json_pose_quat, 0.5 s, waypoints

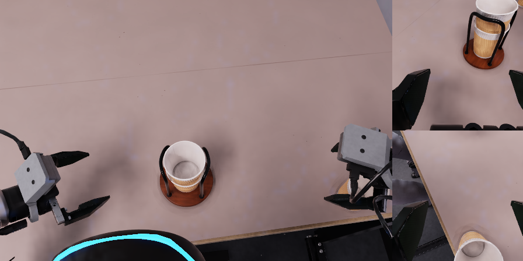R 195 -283 142, 22 50 -84, 91 -42 -1, 81. L 247 105 128, 34 -84 -43, -92 -38 2, 81. Camera 70 -41 678, 39 -6 -92, -14 -99 0
{"right": {"position": [0.195, -0.283, 0.142], "rotation": [0.158, -0.808, -0.516, -0.238], "gripper": 0.081}, "left": {"position": [0.247, 0.105, 0.128], "rotation": [0.303, 0.705, -0.466, 0.441], "gripper": 0.081}}

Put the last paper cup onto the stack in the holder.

{"right": {"position": [0.174, -0.359, 0.134], "rotation": [0.144, -0.839, -0.466, -0.241], "gripper": 0.082}, "left": {"rotation": [0.303, 0.704, -0.467, 0.440], "gripper": 0.082}}
